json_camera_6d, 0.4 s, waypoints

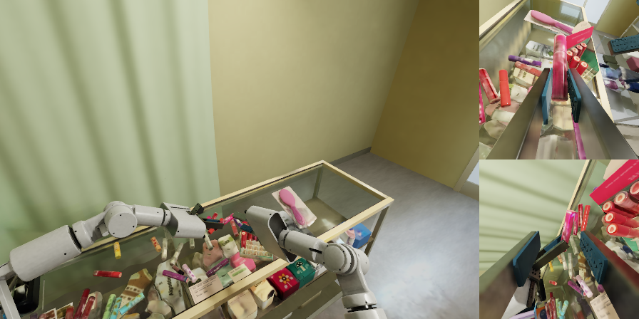R 3 195 717, -61 -2 79, 45 81 37, 45. L -74 217 765, 76 26 60, 56 21 -80, 15. Base. Camera 697, 1 -86 -50
{"right": {"position": [0.003, 0.195, 0.717], "rotation": [0.649, -0.583, 0.488, 0.449, 0.812, 0.373], "gripper": 0.045}, "left": {"position": [-0.074, 0.217, 0.765], "rotation": [0.336, -0.942, -0.011, 0.561, 0.210, -0.801], "gripper": 0.015}, "base": [0.000, 0.000, 0.000]}

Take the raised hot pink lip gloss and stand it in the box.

{"right": {"position": [-0.020, 0.187, 0.732], "rotation": [0.652, -0.477, 0.590, 0.352, 0.879, 0.322], "gripper": 0.044}, "left": {"position": [-0.075, 0.196, 0.748], "rotation": [0.329, -0.939, -0.098, 0.333, 0.213, -0.919], "gripper": 0.000}, "base": [0.000, 0.000, 0.001]}
